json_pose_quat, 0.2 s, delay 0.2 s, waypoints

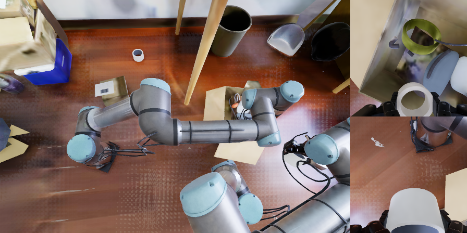R 261 -522 267, -12 -6 -99, 21 97 -9, 76. L 424 -394 196, 5 -17 -98, 82 56 -5, 53. Camera -18 -20 976, 37 7 -92, 32 -95 6
{"right": {"position": [0.261, -0.522, 0.267], "rotation": [0.057, -0.109, -0.992, 0.037], "gripper": 0.076}, "left": {"position": [0.424, -0.394, 0.196], "rotation": [0.064, 0.463, 0.882, -0.063], "gripper": 0.053}}

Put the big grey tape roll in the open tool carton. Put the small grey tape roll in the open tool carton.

{"right": {"rotation": [0.059, -0.107, -0.992, 0.035], "gripper": 0.037}, "left": {"position": [0.420, -0.402, 0.192], "rotation": [0.065, 0.468, 0.879, -0.067], "gripper": 0.013}}
